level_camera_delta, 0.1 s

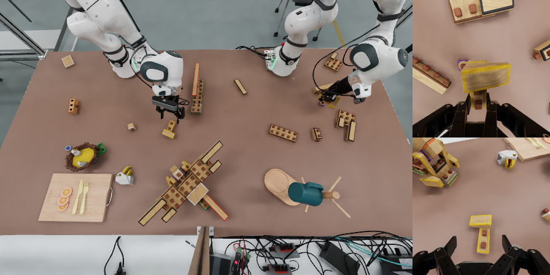R -215 839 402, -20 86 -48, -95 -5 30, 90. L 656 839 547, -22 97 14, -55 0 -84, 32. Camera 939, -2 94 34, 100 2 0

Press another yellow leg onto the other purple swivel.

R502517491497513495499 L498499500500500500468
